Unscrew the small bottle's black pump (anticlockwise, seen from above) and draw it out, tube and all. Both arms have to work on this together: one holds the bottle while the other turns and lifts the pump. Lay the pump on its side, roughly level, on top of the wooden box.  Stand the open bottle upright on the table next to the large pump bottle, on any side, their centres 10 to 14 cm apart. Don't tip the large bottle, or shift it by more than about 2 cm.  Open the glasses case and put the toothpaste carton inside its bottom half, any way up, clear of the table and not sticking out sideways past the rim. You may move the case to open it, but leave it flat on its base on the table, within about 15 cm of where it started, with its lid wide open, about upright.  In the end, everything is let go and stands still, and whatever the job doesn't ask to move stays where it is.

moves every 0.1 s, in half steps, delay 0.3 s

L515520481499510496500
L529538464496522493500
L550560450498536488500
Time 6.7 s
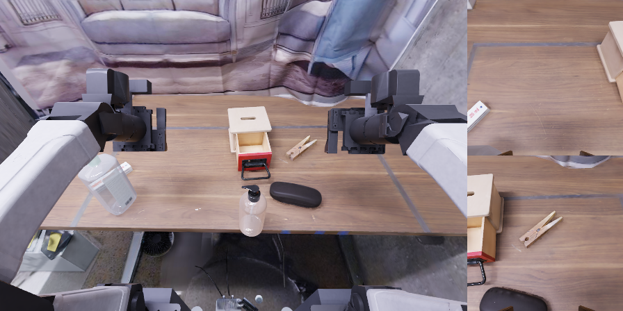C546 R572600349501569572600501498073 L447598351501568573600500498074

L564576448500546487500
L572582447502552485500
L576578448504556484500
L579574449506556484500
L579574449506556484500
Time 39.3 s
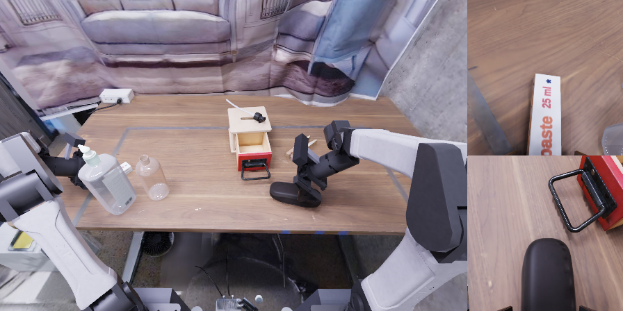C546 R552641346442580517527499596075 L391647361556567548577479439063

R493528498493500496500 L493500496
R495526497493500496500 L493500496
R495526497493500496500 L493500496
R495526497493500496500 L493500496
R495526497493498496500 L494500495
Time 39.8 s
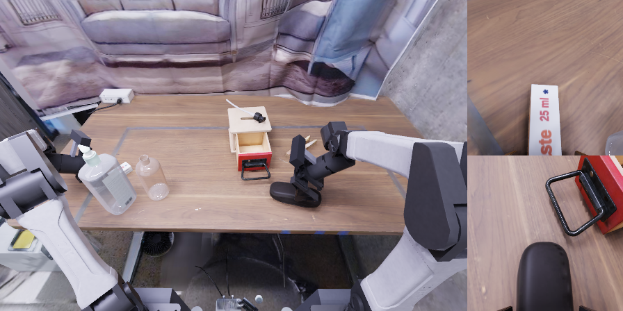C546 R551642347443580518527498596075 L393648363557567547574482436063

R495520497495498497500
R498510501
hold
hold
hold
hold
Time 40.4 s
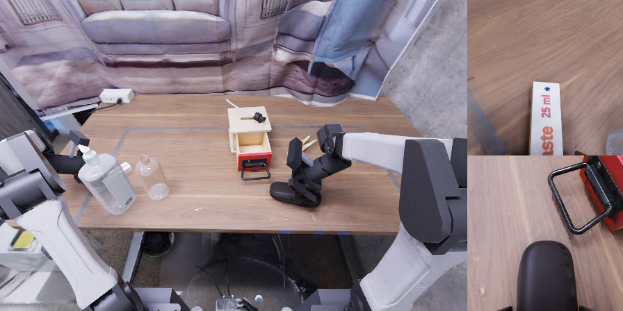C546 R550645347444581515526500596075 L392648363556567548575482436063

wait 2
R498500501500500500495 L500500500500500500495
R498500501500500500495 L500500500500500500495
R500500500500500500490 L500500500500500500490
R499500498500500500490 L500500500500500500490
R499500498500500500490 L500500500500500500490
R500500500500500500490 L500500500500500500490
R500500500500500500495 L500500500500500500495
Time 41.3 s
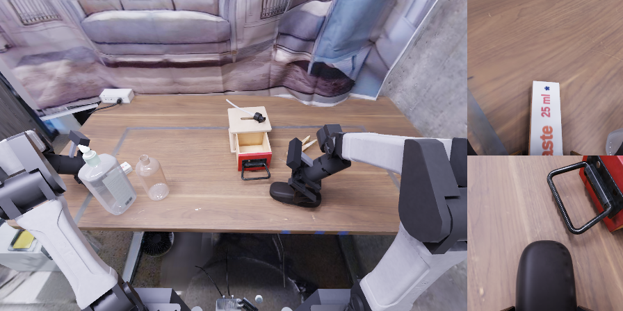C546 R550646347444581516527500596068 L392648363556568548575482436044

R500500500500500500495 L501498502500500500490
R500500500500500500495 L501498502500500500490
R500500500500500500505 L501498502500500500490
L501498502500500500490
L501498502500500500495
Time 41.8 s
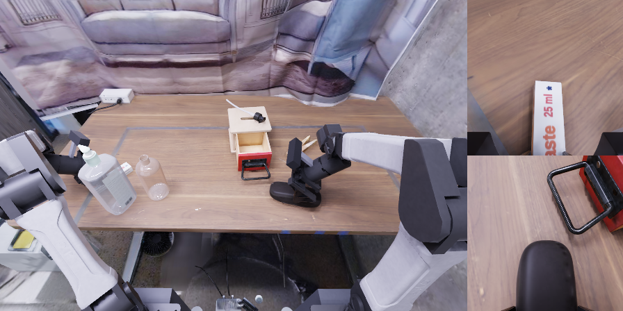C546 R550646347444581516527500596068 L392648363556568547575482436032

L501498502500500500495
R499490504502500501500 L493472511506500505495
R499480511504500501500 L483444522511500509505
R499472511 L503424524504496507500
R499464511 L523408527497494503500
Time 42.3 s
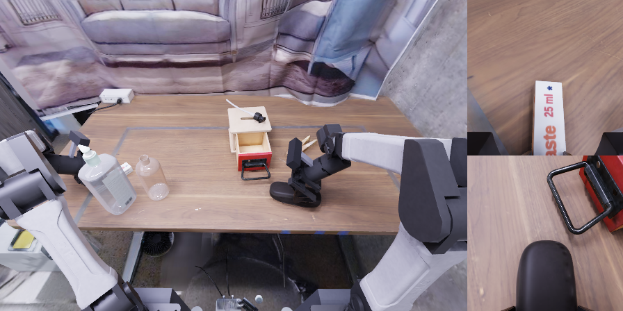C546 R550646347444581516527500596068 L392648363556568547575482436032

R500456508504504501500 L548414529488490502500
R501452510504508501500 L563418542489488505500
R501452510502516501500 L563422556493486511500
R502454508501522502500 L553426566496482514500
R504452513499526504500 L544428570498480515500
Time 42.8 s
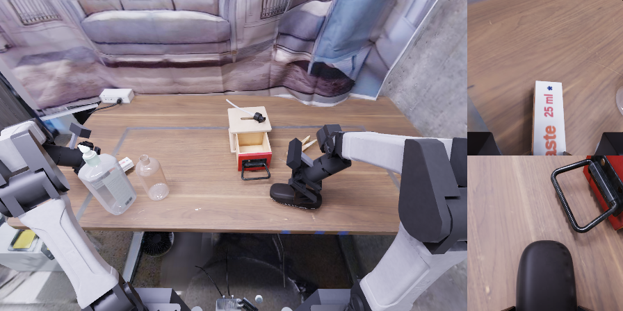C546 R550645345444582513527504596068 L397641366556571543576477439032

R503454518498530507500 L542428571498478515500
R507454523497534509500 L543426573500478515500
R508452527495536510500 L545430574500478515500
R509452531494538514500 L552440564496478514500
R514454531491542517500 L560456553491476511500
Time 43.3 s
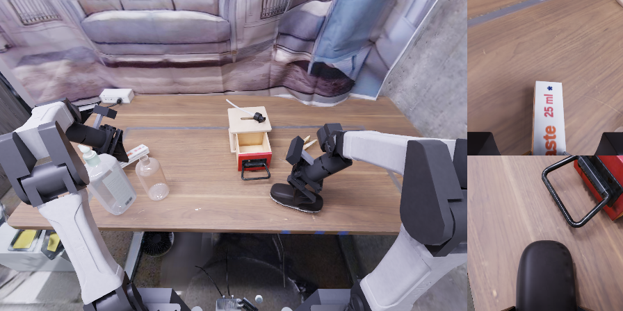C546 R550644343445582514540512591068 L408634379547577543582481446032

R514458527483542522500 L568476532486474508500
R511462524479542527500 L572490518481474508500
R511468522476540532500 L572490504481474508500
R509472516475540535500 L574480497484474509500
R509472516475538537500 L573474487486474510500
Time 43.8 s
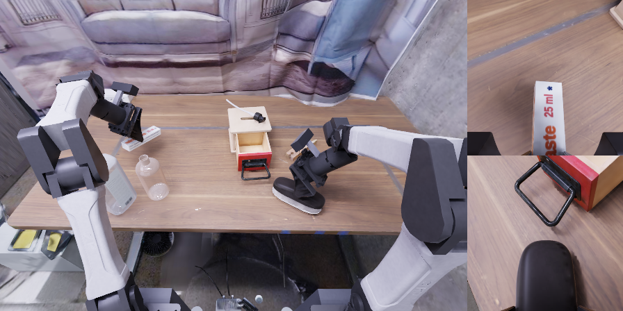C546 R552641346444581518557522579068 L420624389536582545587487453032

R508470514475536537500 L575466478488474510500
R510470514477536540500 L573460466493474511500
R511470516477534542500 L570448462497474509500
R513472515478534544500 L568444461501476510500
R513472515480534546500 L566444462503476510500
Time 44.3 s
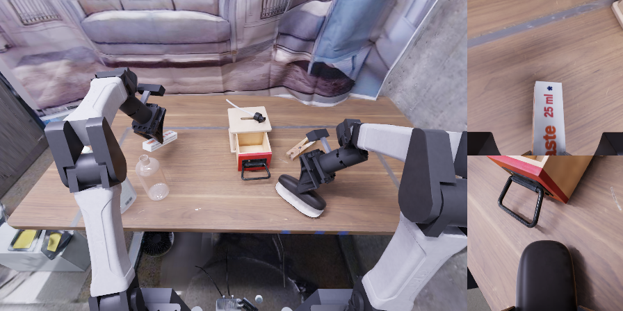C546 R555640347434573518569548555068 L438626386525590535593487466032

R512472513480532546500 L566452455501478510500
R514474511481532547500 L566458455501478510500
R515478508481532549500 L564460454502478508500
R516482504481532549500 L561460453504478507500
R515484500483528547500 L558460449504478507500
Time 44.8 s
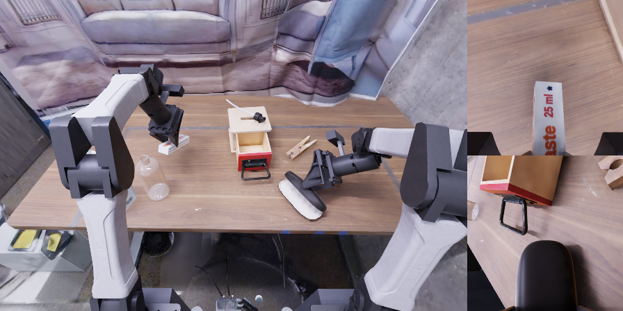C546 R558640347423560522564569533068 L451622379516593533596493474032

R513488500486526544500 L560460449506480507500
R511490503491520538500 L562462448506480505500
R511492501493518533500 L561464446506480505500
R511494503495514526500 L561468446504480505500
R509494502497512520500 L560470442504480505500
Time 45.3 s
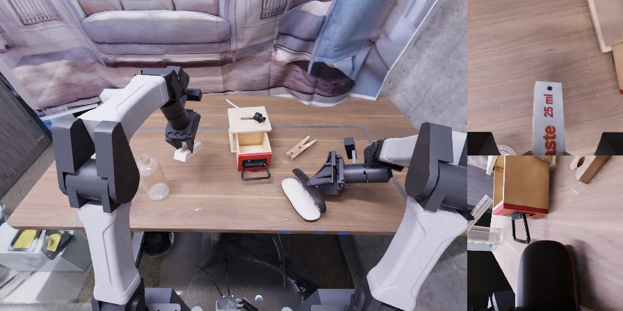C546 R561640347414541531546588513068 L466620368507595531598498482032

R507496504500508513500 L561472444505478503500
R507496502500506508500 L563474444505478503500
R507496502500504506500 L563474444507478502500
R507496502500504506500 L563476446506478500500
R507496502501504504500 L563478446508480500500
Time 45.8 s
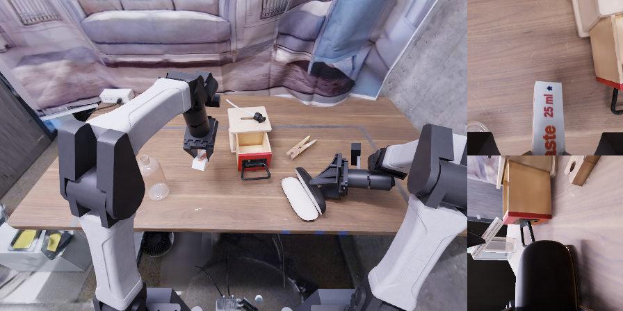C546 R561640347412533535539592509068 L479618358501596530599502489032

R507496502 L562478448508478500500
R507496502501502502514 L564480450510478499500
R505496503501502502507 L565482451510478499500
R505498503502500499505 L566486455512480498500
R501498504 L567488457512480498500
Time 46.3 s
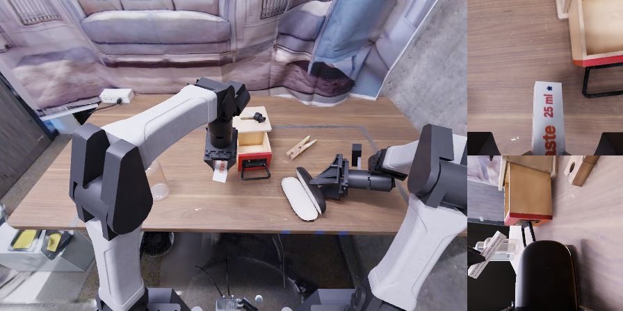C546 R562639347412532536537593509069 L493618347495595530600506496032

R528506510514500492500 L570494462514480498500
R554514519527500486500 L571498466516478497500
R572510510526500484500 L574506474516478497500
R574502497522496483500 L575512478516480497500
R564486477511500486500 L576516482520480496500
